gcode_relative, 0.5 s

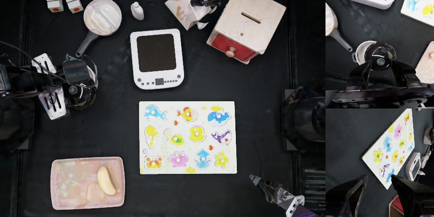R -165 -262 92, 40 60 -69, 36 59 72, 42. L 76 237 87, 9 -23 -97, -94 -34 0, 46. Camera -12 3 677, 7 -2 -100, 1 -100 2

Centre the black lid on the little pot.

T2 G91 G1 X0.1 Y0.3 Z-0.3 A0.2 B0.0 C0.1 S0.0
